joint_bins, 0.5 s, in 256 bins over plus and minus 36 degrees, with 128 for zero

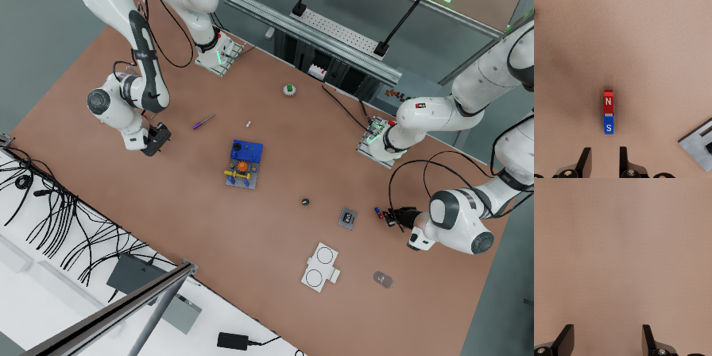R joints 14 16 2 -119 -2 135 -67, 561 -376 125, -1 -1 -100, 99 -10 -1, 60. L joints 29 -5 -3 -156 -13 136 -19, 306 652 84, -14 -21 -97, 82 -57 0, 27. Camera 594 201 971, -16 -10 -98, -51 86 -1

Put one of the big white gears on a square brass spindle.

101 142 117 143 135 125 102 173 128 128 128 128 128 128 128 77
